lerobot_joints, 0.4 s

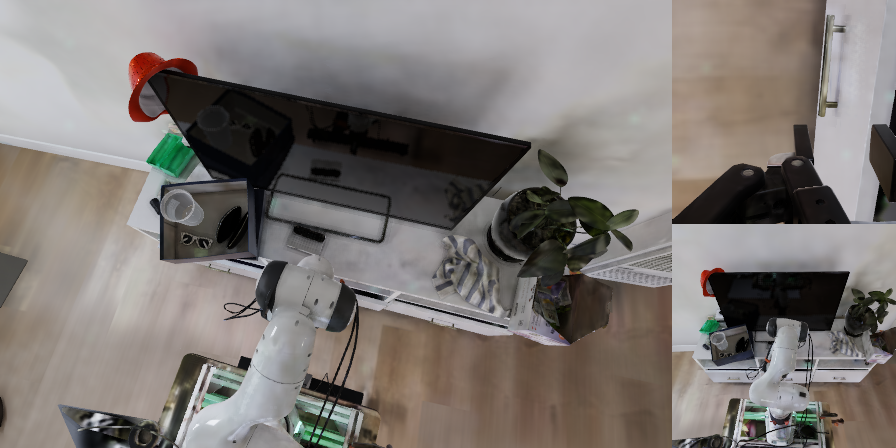R joints -7 65 7 -133 14 205 69, 373 -10 -104, 8 1 -100, 99 7 8, 34. Camera 253 -111 1329, 30 8 -95, 27 -96 0
{"j1.pos": -6.9, "j2.pos": 65.3, "j3.pos": 7.1, "j4.pos": -133.1, "j5.pos": 14.5, "j6.pos": 204.5, "j7.pos": 69.0, "grip.pos": 39}

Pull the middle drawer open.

{"j1.pos": -7.3, "j2.pos": 68.6, "j3.pos": 7.0, "j4.pos": -130.0, "j5.pos": 14.4, "j6.pos": 205.9, "j7.pos": 70.3, "grip.pos": 38}
